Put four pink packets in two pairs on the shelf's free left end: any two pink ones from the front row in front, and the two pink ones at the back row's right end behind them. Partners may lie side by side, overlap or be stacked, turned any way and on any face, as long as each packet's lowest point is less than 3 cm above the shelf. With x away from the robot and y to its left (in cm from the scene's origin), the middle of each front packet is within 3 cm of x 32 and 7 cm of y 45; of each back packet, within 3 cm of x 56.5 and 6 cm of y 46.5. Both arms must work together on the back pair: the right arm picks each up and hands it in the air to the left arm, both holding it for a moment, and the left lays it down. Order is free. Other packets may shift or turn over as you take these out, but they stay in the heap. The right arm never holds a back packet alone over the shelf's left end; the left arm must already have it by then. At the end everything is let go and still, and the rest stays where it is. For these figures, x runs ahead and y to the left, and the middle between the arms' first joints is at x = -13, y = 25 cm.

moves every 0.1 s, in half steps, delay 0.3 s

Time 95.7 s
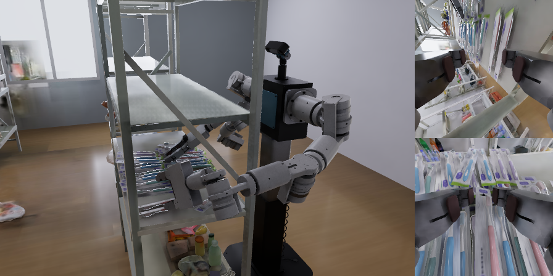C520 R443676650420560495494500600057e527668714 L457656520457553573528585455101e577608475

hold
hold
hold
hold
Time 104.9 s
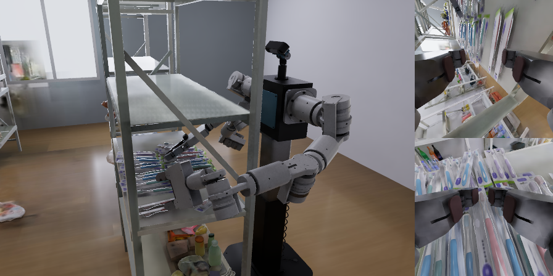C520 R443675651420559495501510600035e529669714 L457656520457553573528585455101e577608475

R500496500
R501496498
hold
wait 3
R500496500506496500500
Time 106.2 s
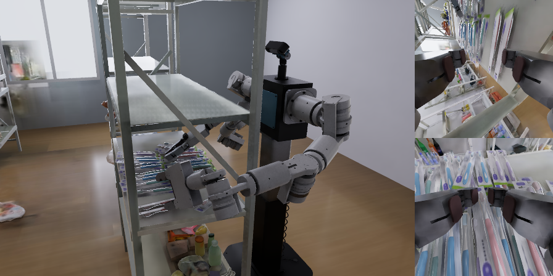C520 R444674651420560496496502600034e527667712 L457656520457553573528585455101e577608475

hold
R499500497
R499500496
R501500496
R501502496
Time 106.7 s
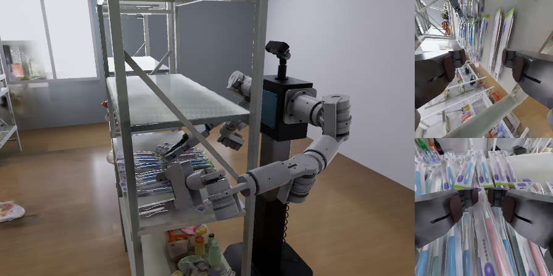C520 R444674650420560496495500600034e526667711 L457656520457553573528585455101e577608475

R501504498
R500504500
R498504499
R500504500
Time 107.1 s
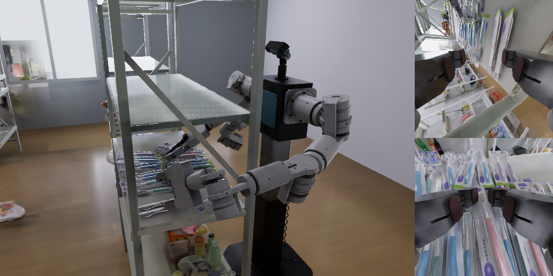C520 R444674650420560496495500600034e526667711 L457656520457553573528585455101e577608475

R500506500
R500504500
R500500500
hold
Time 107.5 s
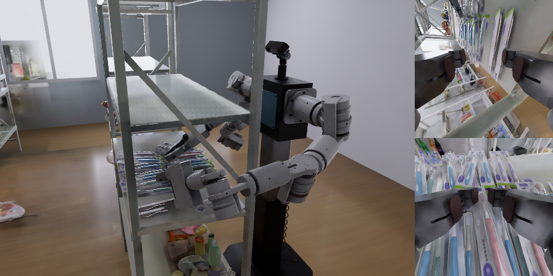C520 R444674649420559496495501600034e527667711 L457656520457553573528585455101e577608475

R500498500
hold
R501496498
hold
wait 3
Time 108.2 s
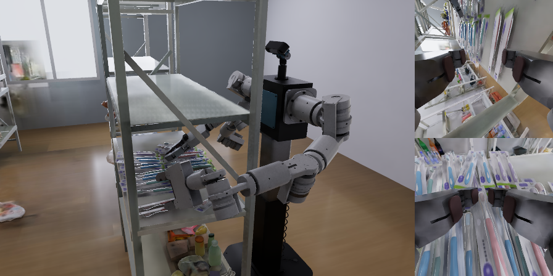C520 R444674649420560496495500600034e526667711 L457656520457553573528585455101e577608475

R499502497500500500495
R499502496500500500495
R501502496500500500494
R501504498500500500495
R500504500500500500505
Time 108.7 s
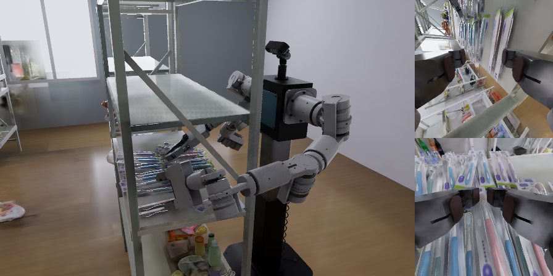C520 R444674649420559496495500600028e526667711 L457656520457553573528585455101e577608475

hold
hold
hold
hold
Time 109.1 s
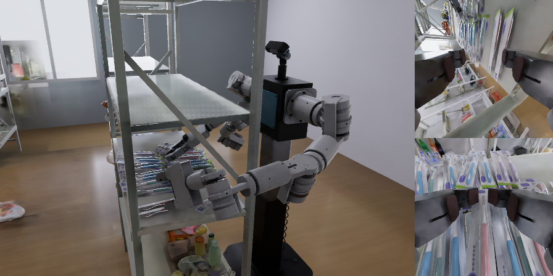C520 R444674648420559496495501600020e527667711 L457656520457553573528585455101e577608475

hold
hold
R500490500
R498480499
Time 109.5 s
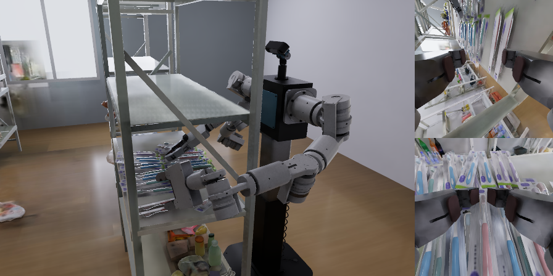C520 R444675648420559496495501600021e527667710 L457656520457553573528585455101e577608475

R494464498499500504500
R490454498499500508500
R490460498500500506500
R492470499501500504500
R496484499
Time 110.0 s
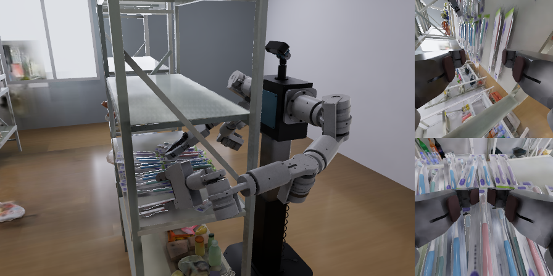C520 R443670649419558496495500600021e525666709 L457656520457553573528585455101e577608475

R501496498
hold
hold
hold
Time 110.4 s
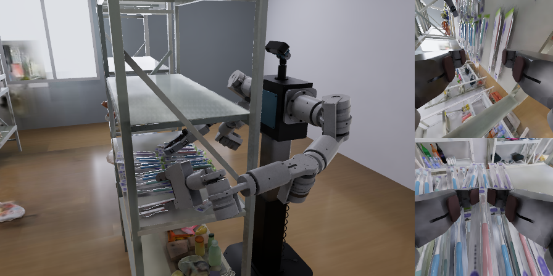C520 R442665649417556496495499600021e523664707 L457656520457553573528585455101e577608475

hold
R500484494499498502500
R502470488
R506458460497492503500
R512450432496486505500
R517462419498482506500
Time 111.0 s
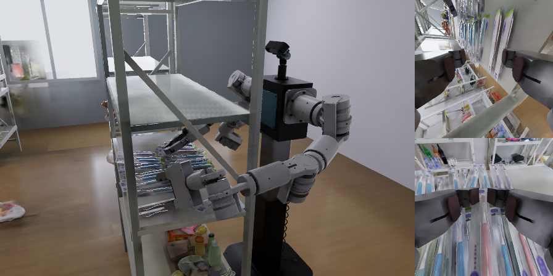C520 R442663648417556496494500600021e523663705 L457656520457553573528585455101e577608475

R519472411498480506500
R520482409498480506500
R521486408496478505500
R521492406498478506500
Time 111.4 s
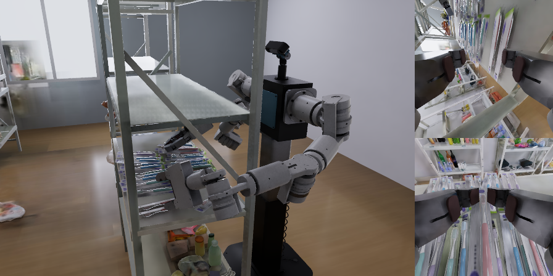C520 R445655633416553485484501599021e522660700 L457656520457553573528585455101e577608475

R521494406498478506500
R524496404499478504500
R526496403499478504500
R531496403498476506500
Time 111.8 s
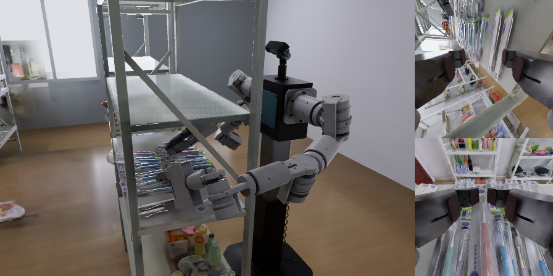C520 R449652612418548470467502594021e522659698 L457656520457553573528585455101e577608475

R533500403498476506500
R538502405499476504500
R542504407499474502500
R550504409499474502500
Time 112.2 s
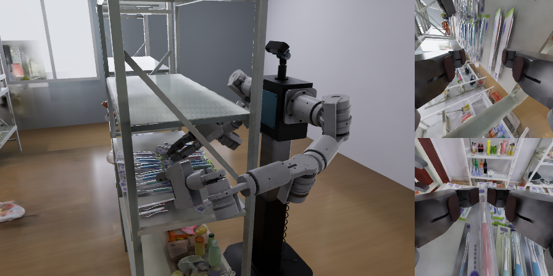C520 R456651590423545455450503587021e521658696 L457656520457553573528585455101e577608475

R555506413499474502500
R563510421500474500500
R569514427500474500500
R569522431501474498500
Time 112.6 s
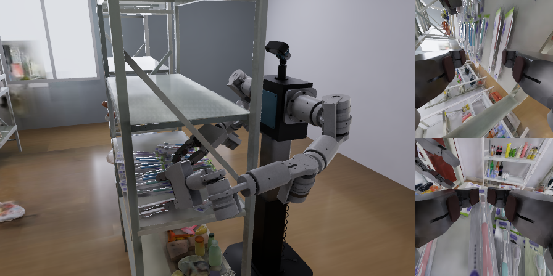C520 R466652570433543440434502575021e520657696 L457656520457553573528585455101e577608475

R565530436503476499500
R553544453505482498500
R542560466510488495500
R523564485512494496500e489490494
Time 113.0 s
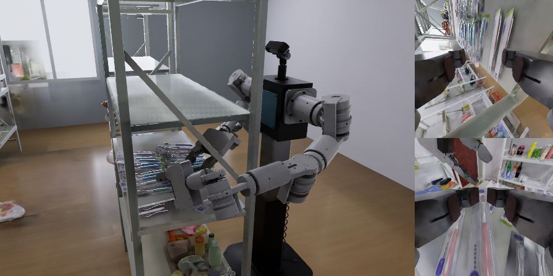C520 R482655553447544428420503560021e520656696 L457656520457553573528585455101e577608475

R506562500510500497500e485492501
R501554504507500498500
R501548503507500498500
R499534502
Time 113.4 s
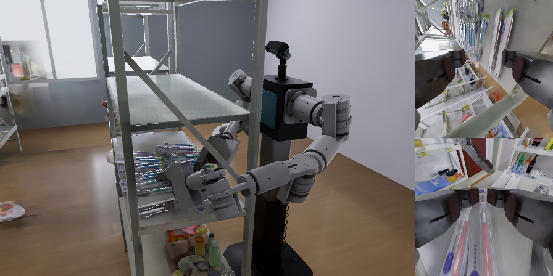C520 R489668547454550427416501554021e519656695 L457656520457553573528585455101e577608475

R502522501
R502512501e483492507
R499504502e480490503
hold
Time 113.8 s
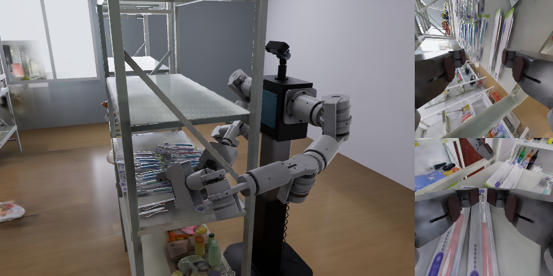C520 R489676548454553429416500554021e518656696 L457656520457553573528585455101e577608475

hold
hold
hold
R500498500500500500510
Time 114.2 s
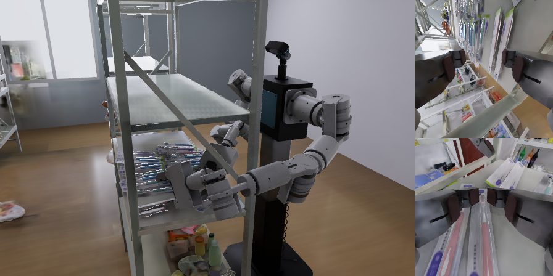C520 R489678548454553429416500554021e517655696 L457656520457553573528585455101e577608475

R501498498500500500510
R501496498500500500511
R500496500500500500513e477484500
R497474501497500501506e471480498
R495450502496500505505
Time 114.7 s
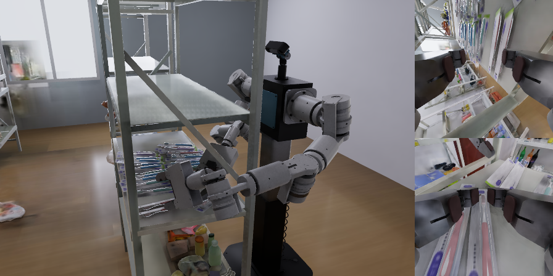C520 R489677548454553429416500554032e516655696 L457656520457553573528585455101e577608475

R489430507492504505500
R480418510492506505505
R463422525494510504513
R445430542494516504508
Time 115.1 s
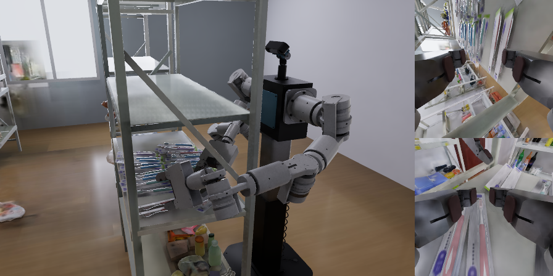C520 R489671549452551428417500555041e513652696 L457656520457553573528585455101e577608475

R437450556495520502516
R436470566497520501518
R435482568499520502519
R438486567497518501516
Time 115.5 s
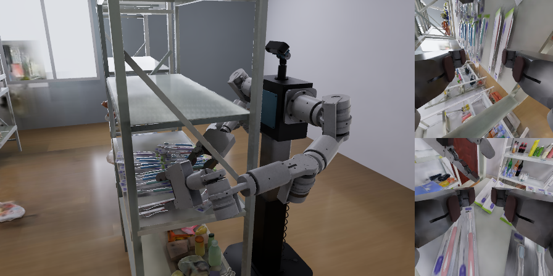C520 R479655556444546431422500563057e511649694 L457656520457553573528585455101e577608475

R443488562497516501517
R446492561499516502514
R463496544500512500508
R478498526500508500506
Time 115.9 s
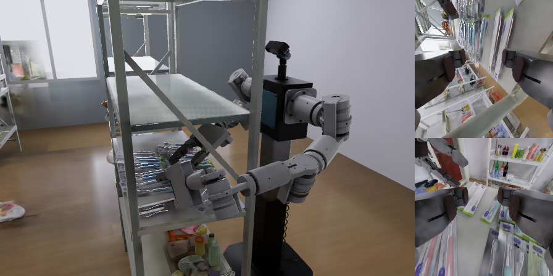C520 R466650570434544439432500573089e509650697 L457656520457553573528585455101e577608475

R490498511
hold
hold
hold
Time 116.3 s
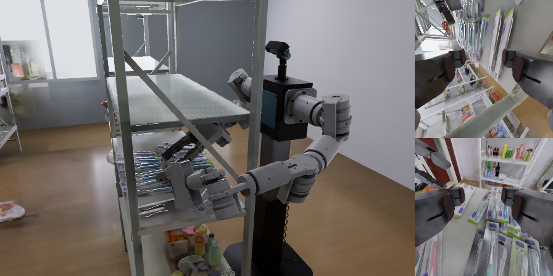C520 R458649578429543444438500579101e508650699 L457656520457553573528585455101e577608475

hold
hold
hold
hold
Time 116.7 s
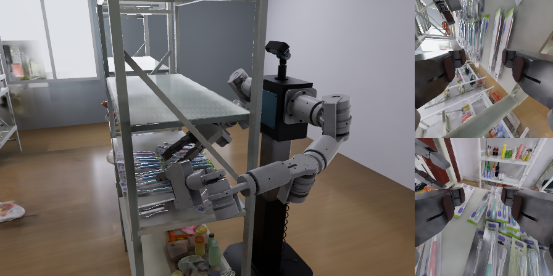C520 R458649578429543445438500579101e508650699 L457656520457553573528585455101e577608475

hold
hold
hold
hold
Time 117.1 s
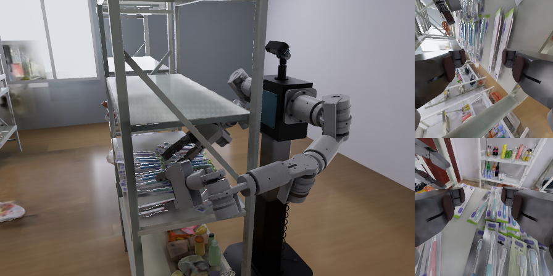C520 R458649578429543445438500579101e508650699 L457656520457553573528585455101e577608475

hold
hold
hold
hold
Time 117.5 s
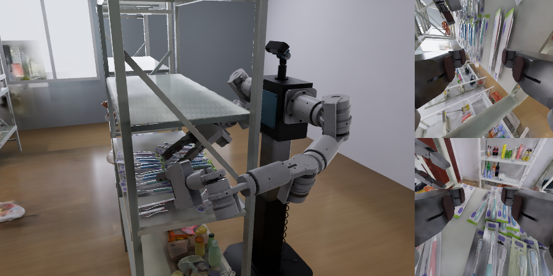C520 R458649578429543445438500579101e508650699 L457656520457553573528585455101e577608475

done
